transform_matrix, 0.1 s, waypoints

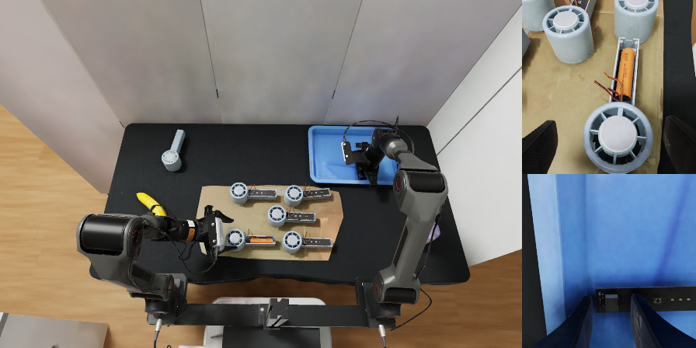R 410 -320 22, -1 1 -100, 100 5 -1, 25. L 165 125 84, 13 -77 -63, -99 -16 -1, 78. Camera -110 30 1013, 46 1 -89, 2 -100 0
right matrix: -0.048 0.999 -0.006 0.410 0.999 0.048 0.007 -0.320 0.007 -0.006 -1.000 0.022; gripper: 0.025
left matrix: 0.089 -0.988 0.129 0.165 -0.623 -0.156 -0.766 0.125 0.777 -0.013 -0.629 0.084; gripper: 0.078

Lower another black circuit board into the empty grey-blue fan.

right matrix: -0.037 0.999 0.000 0.410 0.999 0.037 0.010 -0.318 0.010 0.000 -1.000 0.020; gripper: 0.024
left matrix: 0.092 -0.986 0.138 0.160 -0.624 -0.165 -0.764 0.115 0.776 -0.016 -0.630 0.049; gripper: 0.077
